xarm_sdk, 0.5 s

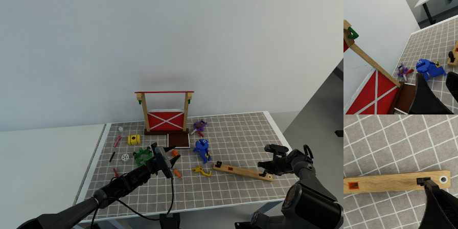R 226 -432 94, 24 -6 -97, -28 -96 -1, 8. L 266 10 243, 58 -78 -22, -75 -40 -53, 34. Camera -101 43 889, 67 -4 -75, -6 -100 0
right.set_servo_cartesian([226.0, -431.5, 94.2, -179.2, -14.3, -16.3])
right.set_gripper_position(66)
left.set_servo_cartesian([265.9, 9.8, 242.8, -113.0, -54.9, -124.4])
left.set_gripper_position(289)

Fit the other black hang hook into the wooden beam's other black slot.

right.set_servo_cartesian([229.2, -428.3, 91.6, -179.4, -14.8, -16.7])
right.set_gripper_position(0)
left.set_servo_cartesian([265.7, 12.5, 234.5, -114.6, -53.1, -123.1])
left.set_gripper_position(285)
